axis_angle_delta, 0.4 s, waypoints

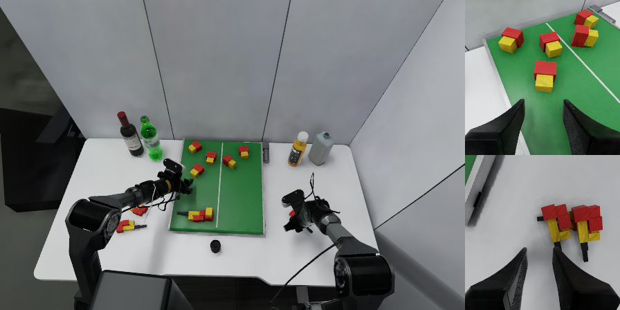R 290 -286 85, 22 -1 -98, 47 -87 12, 29. L 447 138 81, 64 -39 -66, -50 -87 3, 48. Camera -88 -39 1027, 57 0 -82, 4 -100 3

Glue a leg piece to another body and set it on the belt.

right position: -0.1 -3.3 -0.7; rotation: -0.44 -0.02 0.90 15.6; gripper: 2.7
left position: 1.3 -0.9 1.6; rotation: -0.16 -0.73 -0.67 5.8; gripper: 4.8
